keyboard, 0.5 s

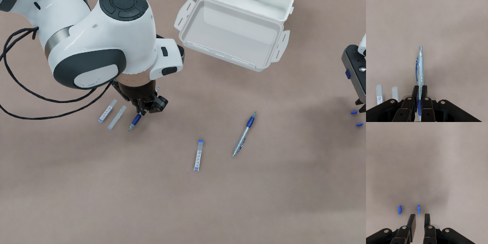R 436 763 411, 0 100 1, -18 -1 98, 17. L -85 763 397, -1 100 2, 87 2 -50, 8. Camera 799, 1 90 43, 100 -1 0

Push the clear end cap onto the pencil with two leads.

R> x1 L> x3
